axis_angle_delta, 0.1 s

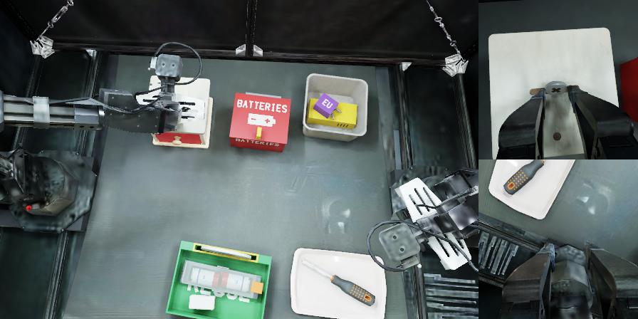R -88 -302 224, -7 12 -99, 88 47 0, 31. L 208 168 124, 57 -2 -82, -3 -100 0, 23. Camera -182 12 923, 30 0 -95, 4 -100 1

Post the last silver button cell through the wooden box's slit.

right gripper: 3.2
left position: 0.2 0.1 -0.3; rotation: -0.07 -0.82 0.56 0.3; gripper: 1.2
